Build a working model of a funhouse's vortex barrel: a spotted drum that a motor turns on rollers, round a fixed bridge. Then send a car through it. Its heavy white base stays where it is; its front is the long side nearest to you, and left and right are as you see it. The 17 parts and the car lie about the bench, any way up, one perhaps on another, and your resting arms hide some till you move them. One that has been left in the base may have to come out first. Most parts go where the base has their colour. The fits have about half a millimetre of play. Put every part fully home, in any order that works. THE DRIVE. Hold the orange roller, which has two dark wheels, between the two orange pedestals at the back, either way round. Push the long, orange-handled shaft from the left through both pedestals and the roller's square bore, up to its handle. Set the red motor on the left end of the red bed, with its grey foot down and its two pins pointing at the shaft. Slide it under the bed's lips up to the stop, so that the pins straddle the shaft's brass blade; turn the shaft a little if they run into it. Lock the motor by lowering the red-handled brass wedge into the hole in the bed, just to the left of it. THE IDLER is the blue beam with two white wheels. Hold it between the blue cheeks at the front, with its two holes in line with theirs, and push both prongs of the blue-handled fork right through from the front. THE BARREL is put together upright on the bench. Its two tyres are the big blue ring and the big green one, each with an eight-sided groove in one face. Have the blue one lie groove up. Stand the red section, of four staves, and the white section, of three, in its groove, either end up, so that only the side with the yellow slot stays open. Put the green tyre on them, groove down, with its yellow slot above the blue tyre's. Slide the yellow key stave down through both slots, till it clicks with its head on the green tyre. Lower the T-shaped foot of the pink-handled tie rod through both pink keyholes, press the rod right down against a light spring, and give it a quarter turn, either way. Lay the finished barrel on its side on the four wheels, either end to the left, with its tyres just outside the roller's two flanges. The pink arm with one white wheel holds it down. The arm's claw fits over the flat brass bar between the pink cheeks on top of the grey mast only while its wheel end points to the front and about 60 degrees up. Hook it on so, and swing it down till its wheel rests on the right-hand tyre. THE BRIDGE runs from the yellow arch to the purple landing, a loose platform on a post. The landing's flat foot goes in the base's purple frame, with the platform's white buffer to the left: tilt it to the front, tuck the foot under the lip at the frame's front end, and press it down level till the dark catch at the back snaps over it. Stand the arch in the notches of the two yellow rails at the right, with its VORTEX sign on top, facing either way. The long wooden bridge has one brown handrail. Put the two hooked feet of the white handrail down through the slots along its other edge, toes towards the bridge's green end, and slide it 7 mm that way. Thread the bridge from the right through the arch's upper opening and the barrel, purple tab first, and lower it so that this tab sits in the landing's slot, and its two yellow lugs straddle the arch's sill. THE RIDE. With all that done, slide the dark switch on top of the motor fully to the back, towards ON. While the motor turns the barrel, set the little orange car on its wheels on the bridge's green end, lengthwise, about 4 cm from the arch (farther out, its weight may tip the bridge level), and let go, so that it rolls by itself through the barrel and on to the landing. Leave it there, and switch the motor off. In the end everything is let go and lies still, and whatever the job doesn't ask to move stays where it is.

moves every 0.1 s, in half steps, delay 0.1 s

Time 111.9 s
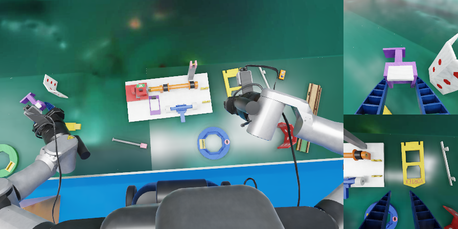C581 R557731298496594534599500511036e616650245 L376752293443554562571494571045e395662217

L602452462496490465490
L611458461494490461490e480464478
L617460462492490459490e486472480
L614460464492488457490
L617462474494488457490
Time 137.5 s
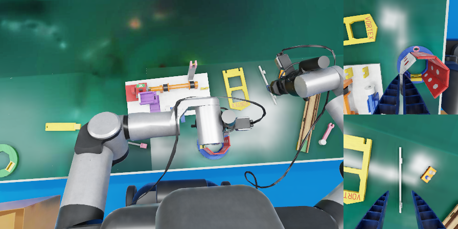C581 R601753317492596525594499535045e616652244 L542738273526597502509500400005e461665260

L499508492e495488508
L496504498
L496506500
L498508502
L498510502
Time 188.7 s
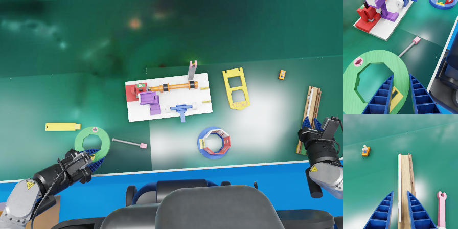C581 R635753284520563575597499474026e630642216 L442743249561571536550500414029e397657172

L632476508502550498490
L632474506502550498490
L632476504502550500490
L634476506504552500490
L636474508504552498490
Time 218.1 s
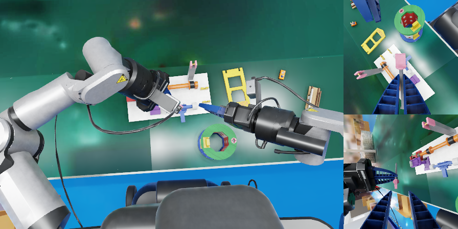C581 R520687281420551531550586488034e626612233 L499700290549587489449518416006e414639257

R487498489
R494502495
R496502496
R496500496
R496500496
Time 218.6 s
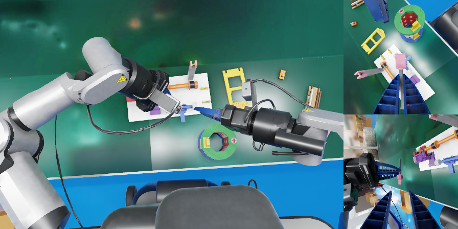C581 R519687280419550530549586488034e626612234 L498700291549586489449518416006e414639257

R496500498
R496500498
R496500498
R494500497
R494500497
R496500496
R496500496
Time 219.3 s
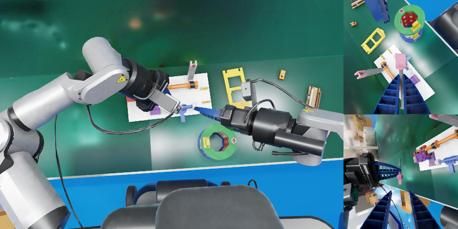C581 R519687280419550530549586488034e626613235 L498700291549586489449518416006e414639257

R496500498
hold
hold
R496500498
R496500498
R498502498
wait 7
R481510506
R462522514
R450530515
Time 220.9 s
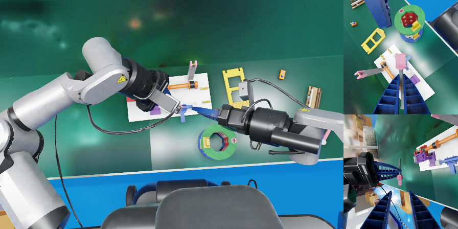C581 R516689281419550530549586489034e625616237 L498700291549586489449518416006e414639257

R448532517500500502500
R456524514
R467520513
R477512510
R485508505
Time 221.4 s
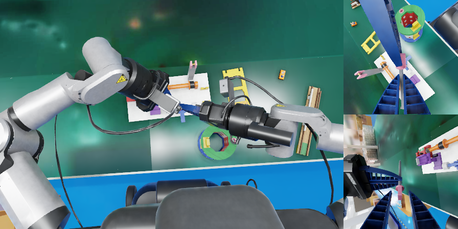C581 R506695285418549530549587489034e622630245 L498700291549586489449518416006e414639257

R494504503500500500484
R500502502500500500484
R500500500500500500473
R500500500500500500481
R500500500500500500494
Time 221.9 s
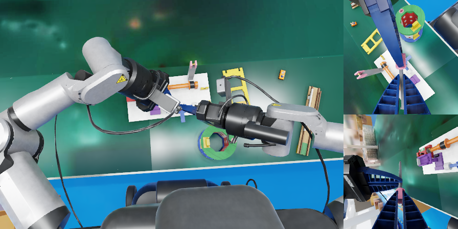C581 R504696285418549530548587489008e621632246 L498700290549586489449518416006e414639257

R500500500500500500493
R500500500500500498493
hold
L500500500500500500522
L500500500500500500522
L500500500500500500515
hold
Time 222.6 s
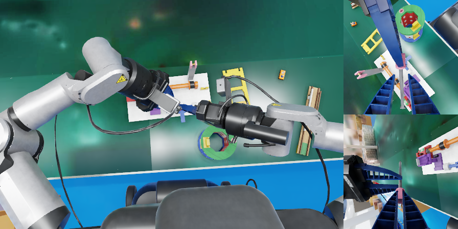C581 R504696285419550530549587489008e621632246 L498700291549587489449518416026e414638257

L496492502
L492484503e494478499
L481468506e488468497
L473458507
L473458507
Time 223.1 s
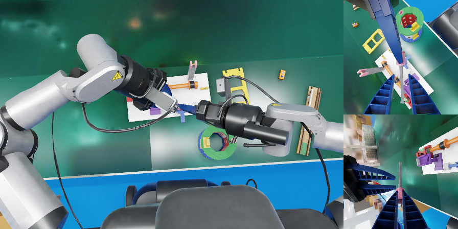C581 R504696285419550530549587489008e621632246 L495694291549586488449518416026e413634256

L479458508
L487476507
L496492504
hold
hold
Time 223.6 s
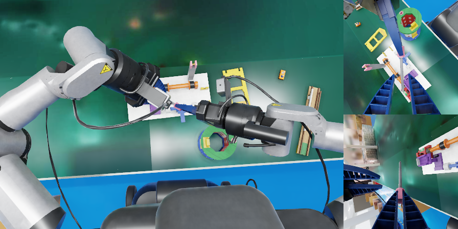C581 R504696285419550530549587489008e620631246 L492689292549586489449518416026e410632254

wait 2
R509500511499504490493 L486500501497494490500
R516502522500510480493 L470502499494488479500
R527496529501510468493 L452512499489476471500
R535496530498510460493 L444518498486470464500
R545492529497506453493 L434526497484464464500
R548492519493502451493 L432530497482458464500
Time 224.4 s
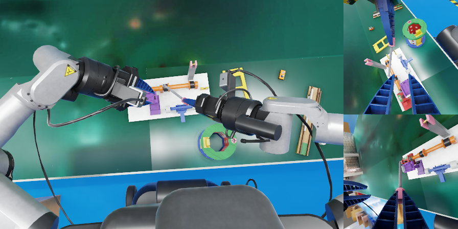C581 R512698290438571533569569480008e617622251 L483690291570571493469522407026e399636242

R554490504487494452493 L432534497481454466500
R561492490483488454493 L432538497481452470500
R573492475478484458493 L434540497482448476500
R577494458474480461493 L436540495482448480500
R580496446471478467493 L438542494482448484500
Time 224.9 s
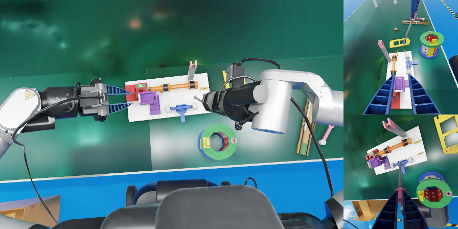C581 R530698284473595513593529480008e609609256 L467698292585549519516510402026e388640220

R579496434471474473493 L440544496481446488500
R580500432470474477493 L443544492481444492500e489496430
R579502434472474479493 L443544492481444494500e493498433
R564510444475480485493 L445546492482446498500
R549518453481484490493e510524497 L445548492482446502500
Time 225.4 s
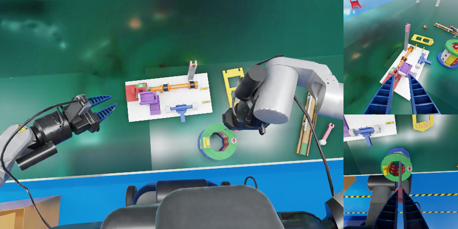C581 R551698265498598481600502503008e609609256 L450709292568548556567492426026e385638203

R533522471488492495493e508526499 L447546492481446506500
R516524484492496497493 L448546493481446508500
R507514495 L451548491481448512500
R502506498 L453552489478448514500
L458548494480454516500
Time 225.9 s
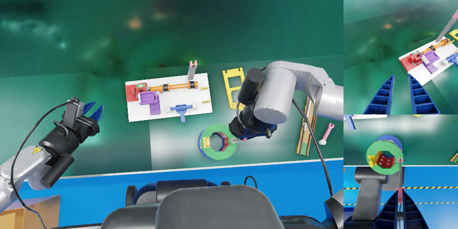C581 R556702261502597475600499507008e610612256 L435722291528564571595490471026e385637200

L462544496482458516500
L474536497487466513500
L482530498489476511500
L492518499493488505500
L502504502
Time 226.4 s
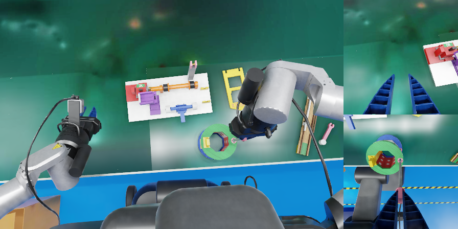C581 R556702261502597475600499507008e610612256 L427730290502574567600500498026e386643205

hold
hold
hold
R500504500
R500508500
R500510500
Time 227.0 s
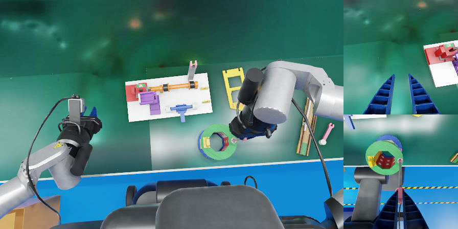C581 R556703261503597474600499507008e610613257 L427730290501574567600500498026e386644205

R500512500
R500514500
R498512500
R498512500
R500512500
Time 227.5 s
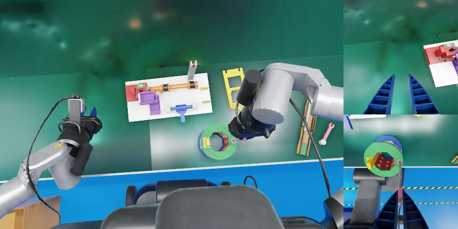C581 R556706261503597474600499507008e610614257 L427730290501574567600500498026e386644205

R500512500
R500512500
R500514500
R500516500
R500516500
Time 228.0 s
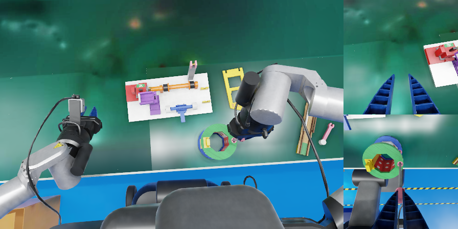C581 R556709261503597474600499507008e610616258 L427730290501574567600500498026e386644205

R500514500
R500514500
R498516500
R498516500
R500514500
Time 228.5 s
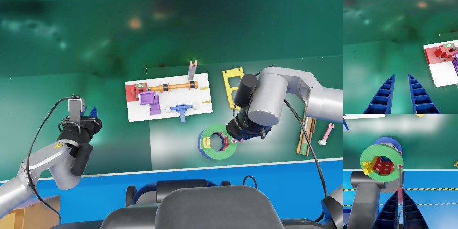C581 R556713261503597475600499508008e609618259 L427730290501574567600500498026e386644205

R500514500
R500514500
R498516500
R498516500
R500514498
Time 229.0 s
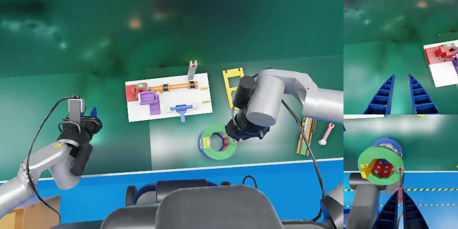C581 R556717261503597475600499508008e609620259 L427730290501574567600500498026e386644205

R500514498e504516498
R498514500
R498514500
R498514500
R498514500
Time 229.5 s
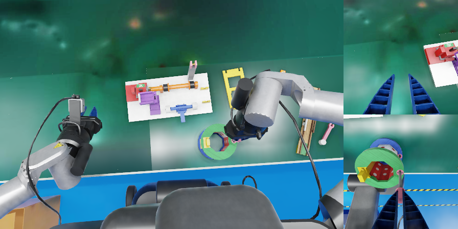C581 R556720261503597475600499508008e609623260 L427730290501574567600500498026e386644205

R500514500
R500516500
R498516500
R498514500
R498514500
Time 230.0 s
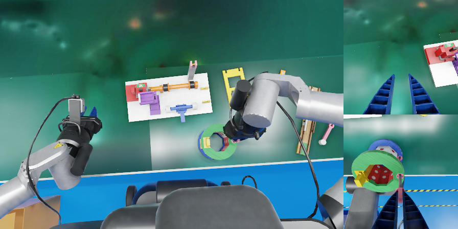C581 R556724261503597474600499507008e608625260 L427730290501574567600500498026e386644205

R500514500
R500516498
R498516498
R498514500
R498514500
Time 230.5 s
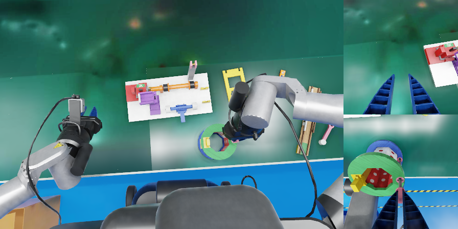C581 R556728261503597474600499507008e607627261 L427730290501574567600500498026e386644205

R500516500
R500514500
R498512500
R498510500
R498510500
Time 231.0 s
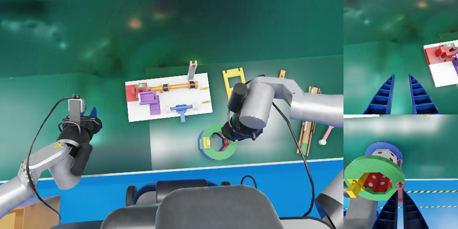C581 R556731261503597474600499507008e607629261 L427730290501574567600500498026e386644205

R500510500
R498510500
R500510500
R500510500
R500510500
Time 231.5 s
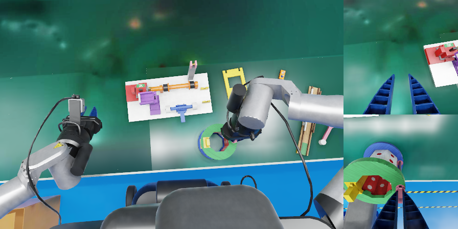C581 R556734261503597474600499507008e606630262 L427730290501574567600500498026e386644205

R500510500
R500508500
R500504500
hold
R500500500
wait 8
R500498500500516500493
R500496500500532500493
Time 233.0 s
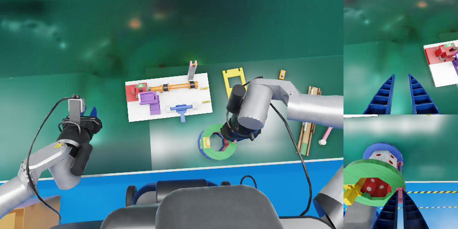C581 R556735261502597474600499503008e607631261 L427730290501574567600500498026e386644205

R500498500500540500494
R500500500500540500493
R500502500500538502494
R502502500500538502494
R500500500500540500494
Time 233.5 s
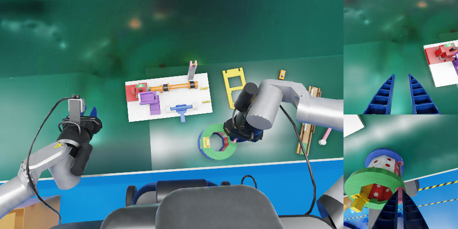C581 R556735261494597475596499472007e611630258 L427730290501574567600500498026e386644205

R500498500502540500494
R500496500502538500494
R500496500500538502494e525500472
R502498502500538502494e523502472
R502502502500538500494
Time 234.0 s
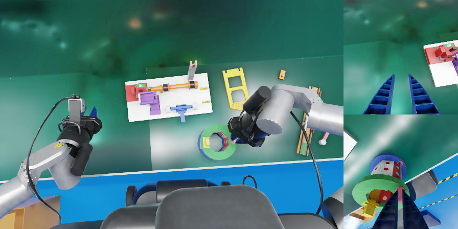C581 R555734261485597479580499440007e616629252 L427730290501574567600500498026e386644205

R502504502502538500494
R502502502502538500494
R502498502500538500494
R502494502500538500493
R504494502502538500493
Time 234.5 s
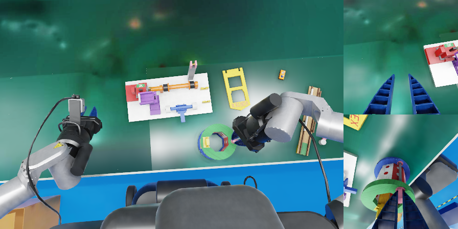C581 R555734261479597485554499416008e620628247 L427730290501574567600500498026e386644205

R504496500502538500493
R502502498500538500493
R502504500500538500493
R502506498500538502493
R502502498500538502493e515504475
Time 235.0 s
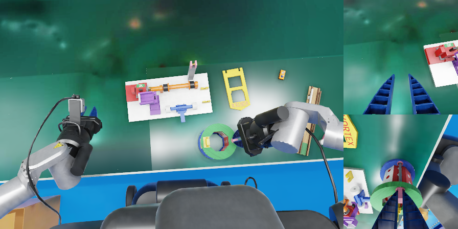C581 R555735262475597495517499402008e623626243 L427730290501574567600500498026e386644205

R502502498500522500493
R502496496
R502490498
R502492498
R500500500
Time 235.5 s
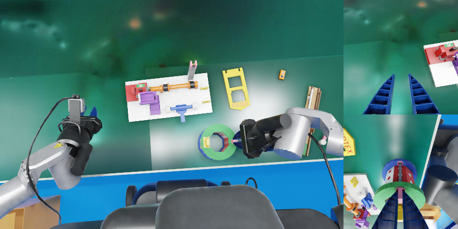C581 R555734261474597497508499400008e624626240 L427730290501574567600500498026e386644205

R500500500
hold
hold
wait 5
R500500500498500500522
R500500500498500500522
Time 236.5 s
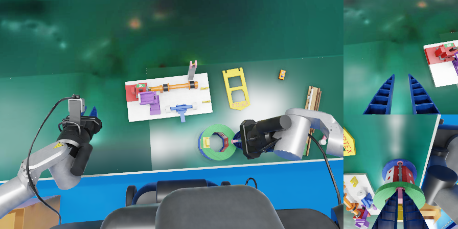C581 R555734260474597496508498400012e624626240 L427730290501574567600500498026e386644205

R502500504500500500516
R502500504
R504492504
R506484505
R509466507
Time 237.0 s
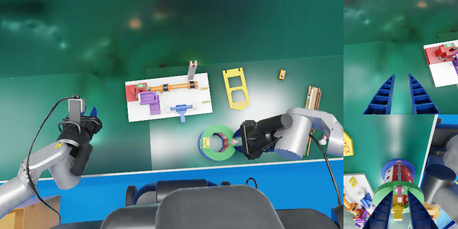C581 R556733260474596496507498400028e625624239 L427730290501574567600500498026e386644205

R513454507
R513454509
R513460507
R508478505
R503492506
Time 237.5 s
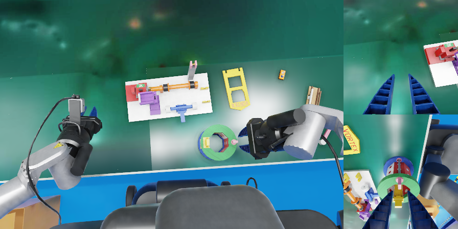C581 R558724261474596496507498400028e626618236 L427730290501574567600500498026e386644205

R502498504
hold
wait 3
L527506493502512498526
L552510485504522496526
L577518472505534494539
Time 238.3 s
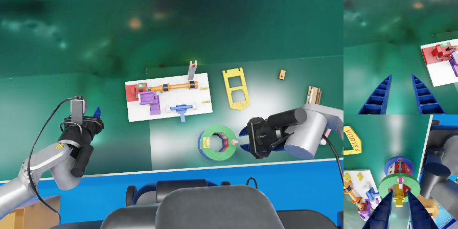C581 R558723261474597496508498400028e626618235 L432731289507573568600499490050e386646205

L596522468505542492527
L608526463507546491539
L615526462507550491527
L617528458507552493514
L616522464509552493500
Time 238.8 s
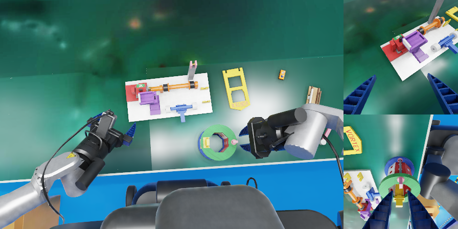C581 R558723261474597496508498400028e626618235 L461737280542566562585495448101e389653206

L618522464507552491500
L618522464507552491500
L618524464509552491500
L618524464509552491500
L618522464509554491500
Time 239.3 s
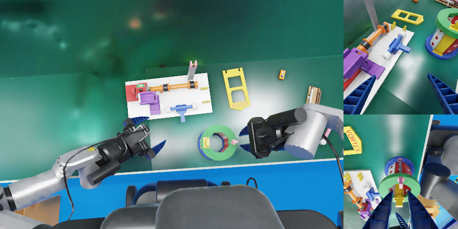C581 R558723261474597496508498400028e626618235 L492743270572558539551494414101e397662219

L618520464509554493500
L610522467509550493500
L604520469509548493500
L581516474507538495500
L564512481506530497500
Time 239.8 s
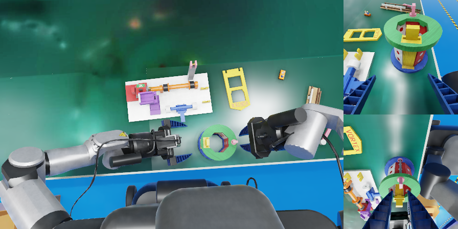C581 R558723261474597496508498400028e626618235 L518748262586551510512498401101e410669237

L531510491504516498500
L510502497
hold
hold
hold
